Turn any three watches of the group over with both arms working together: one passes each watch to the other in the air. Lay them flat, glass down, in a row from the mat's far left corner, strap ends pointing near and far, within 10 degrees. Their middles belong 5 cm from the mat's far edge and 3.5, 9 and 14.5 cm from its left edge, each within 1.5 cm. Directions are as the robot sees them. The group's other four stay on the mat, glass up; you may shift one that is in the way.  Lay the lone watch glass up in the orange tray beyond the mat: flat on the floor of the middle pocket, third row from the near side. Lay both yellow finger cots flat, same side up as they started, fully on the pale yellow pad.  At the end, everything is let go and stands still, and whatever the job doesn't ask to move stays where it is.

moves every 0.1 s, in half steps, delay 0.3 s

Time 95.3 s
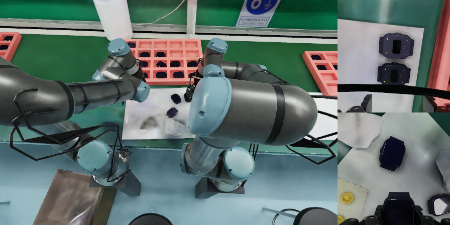C562 R531718382475595482423469444046 L471716396525597509490494599074

R439434536463504557490 L528434500517482444500
R439434536463504557490 L526434499517484444500
R439434536463504557490 L526432499517484444500
R441434537464504555490 L526434499517484444500
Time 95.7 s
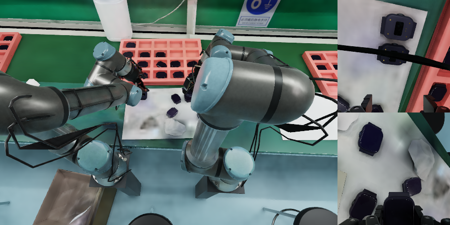C562 R522709386451581467434441453046 L475707396548586519479490597074

R441434537462502554490 L526434499515484444500
R441432537462502554490 L526434499515482444500
R441432537462502554490 L526434499515482444500
R441432537463504557490 L524434499515482444500
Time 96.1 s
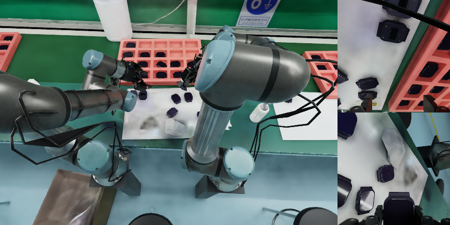C562 R516702389436564457448423463046 L478700397563573527471489595074

R441434537463504557490 L524434499517484444500
R442434540463504557490 L524434499517484444500
R442434540462504554490 L523432496517484444500
R442434540462504554490 L523432496515484444500
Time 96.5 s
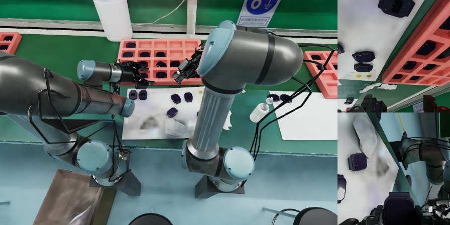C562 R508694393424540449467408477046 L482692397575555537461491592074

R442434540462504554490 L523432496515484444500
R448442534467504547490 L521442495512486451500
R456450530471502542490 L519450496512488458500
R470466523480502529490 L512466496509492471500
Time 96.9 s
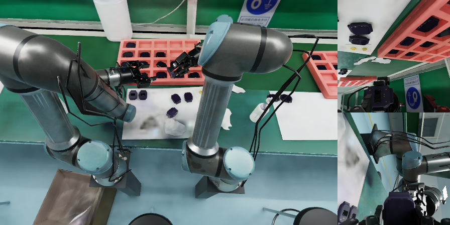C562 R500685398416510446492400494046 L485683398583530547452495588074

R481478516488502519490 L507478498505494481500
R490488509494502510490 L503488499504496491500
R496494505 L501494498
R499498504
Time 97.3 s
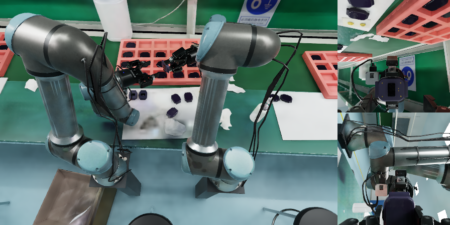C562 R495680401416490447508401506046 L487677397584514552448499585074

hold
hold
hold
L509506505
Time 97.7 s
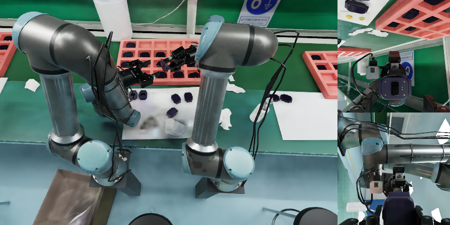C562 R495679402416487447510401507046 L488677398584512553447499585074

L520508510
L520508510
L528508515
L531510519
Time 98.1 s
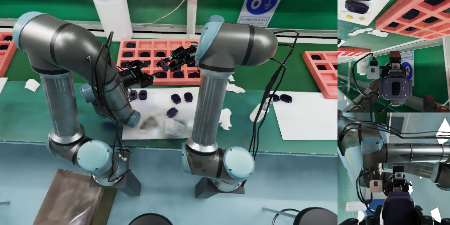C562 R495679402416487448511401507046 L488677397584512553447499585074

L527508515
L530508518
L533506519
L534506522
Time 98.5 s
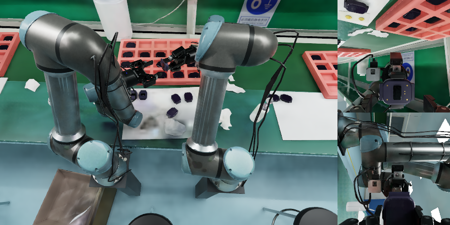C562 R495679402416487448511401507046 L491678399584513553447500585074

L536504523
L533504521
L527504519
L520502514
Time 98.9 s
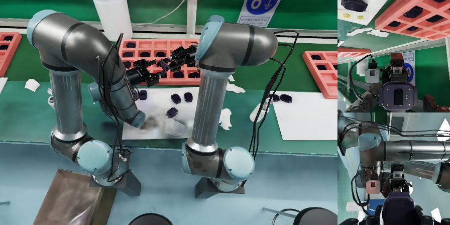C562 R495679402416487448511401507046 L495679401584512553447499585074

L515502512
L510502508500500500460
L507500505500500500460
L503500503500500500460
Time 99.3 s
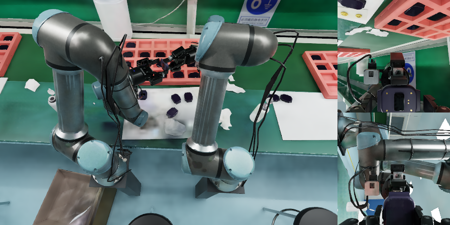C562 R495679402416487448511401507046 L498679403584512553447499585074

hold
L502500501500502500460
L502500501500502500460
L502500501500502500460
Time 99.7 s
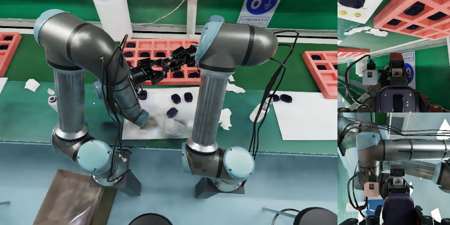C562 R495679402416487447511401507046 L498679404584512553446499584061

hold
hold
hold
hold
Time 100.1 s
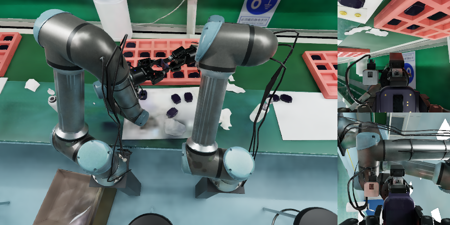C562 R495679402416487447511401507046 L498679404584512553447499585061

R497500501500500500518
R497500501500500500518
R497500501500500500518
R497500501500500500518
R498500499500500500512
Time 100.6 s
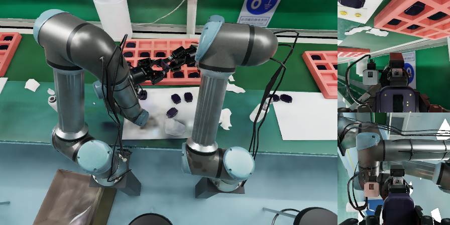C562 R495679402416487447511401507046 L498679404584512553447499585061

hold
hold
hold
hold
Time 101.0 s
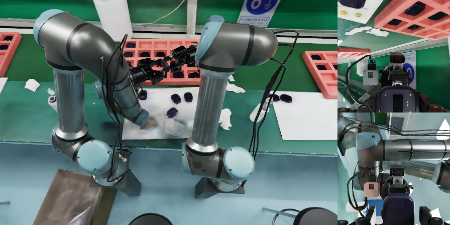C562 R495679402416487447511401507064 L499679404584512553447499585061

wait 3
R507498505 L491498495
R513496509 L485498490
R522492515 L474496484
R531490520 L467494479
R533490521 L466502478499502504490
R533490521 L464510477496504509490
R530492518 L467516479497504514490
R528492517 L470526482493508523490
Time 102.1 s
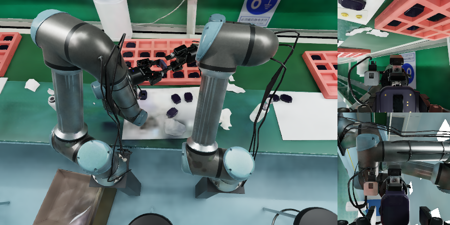C562 R497678403416487447511401507064 L496679402584513553447499585061

R526494516 L474532484490510531490
R524494516 L478536485490510532490
R526494516 L481540488488512536490
R526494516 L481544488489512541490
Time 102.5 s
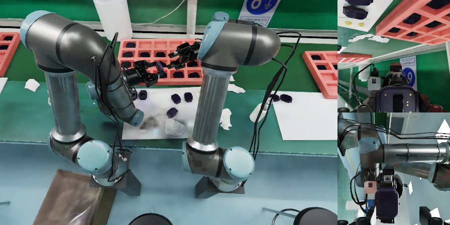C562 R500677405416487447511401507064 L492682400584520550449498586061

R526494516 L483542489489512539490
R524494516 L485544490489514541490
R524494516 L485546490488514542490
R522494515 L487544491487512540490
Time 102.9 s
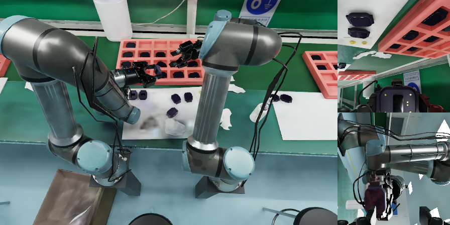C562 R503676407416487447511401507064 L490686399583533546453495588061

R519496512 L486544492489512541490
R517496511 L486546492489514541490
R513498509 L488544493489512539490
R510500506 L488544493489514541490
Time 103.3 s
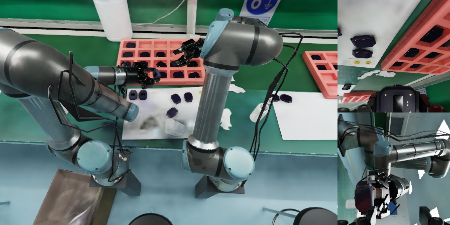C562 R505675408416487447511401507064 L488692398578549539459492591061

R507500505 L487544495489514541490
R505502504 L489542496489514541490
R503502503 L487544495489514541490
R504502501 L487544495488514542490
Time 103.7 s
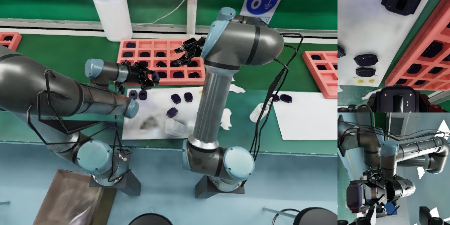C562 R507675409416487447511401507064 L486698397569565532466490594061

L489542496489512539490
L489544496489512541490
L489544496489512541490
L491542496489512541490
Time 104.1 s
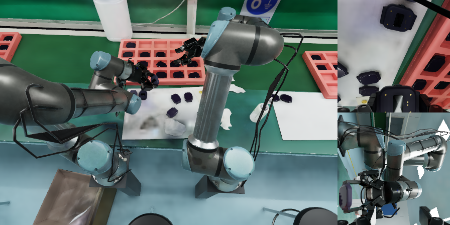C562 R507675410416487447511401507064 L485703396558577524474490596061

L491544496489514541490
L491544496488514542490
L491542496489514541490
L491544496489514541490
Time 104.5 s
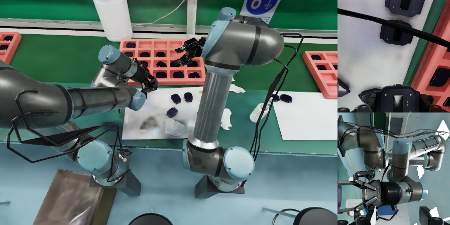C562 R508675410416487447511401507064 L484709396546587518480491598061

L491546496488514542490
L491544496489512539490
L491544496489512541490
L490546498488514542490
